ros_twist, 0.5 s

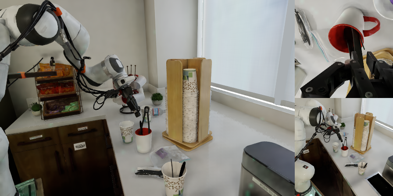R 589 183 188, 15 -44 -89, 65 72 -25, 21. Camera 154 -568 527, 54 80 -28, 82 -57 -6

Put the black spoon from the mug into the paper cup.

twist: {linear: {x: -0.001, y: 0.000, z: 0.002}, angular: {x: -0.01, y: 0.00, z: 0.00}}
gripper: {position: 0.022}
